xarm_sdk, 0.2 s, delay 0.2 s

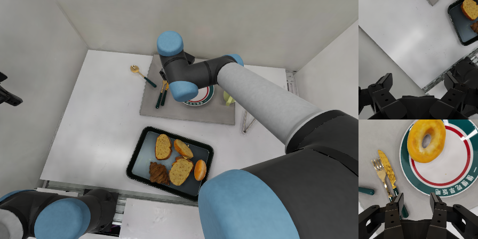R 541 62 110, 12 -3 -99, -42 -91 -2, 44. L 305 438 407, -1 -1 -100, -65 -76 1, 85. Camera 151 1 765, 34 4 -94, 12 -99 0
right.set_servo_cartesian([541.1, 61.8, 110.3, -178.7, -6.9, -24.9])
right.set_gripper_position(442)
left.set_servo_cartesian([305.2, 438.0, 406.8, 179.2, 0.4, -40.5])
left.set_gripper_position(849)

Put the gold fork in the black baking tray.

right.set_servo_cartesian([490.4, 127.4, 99.5, -179.8, -1.0, -8.7])
right.set_gripper_position(443)
left.set_servo_cartesian([305.2, 438.0, 406.8, 179.2, 0.3, -40.5])
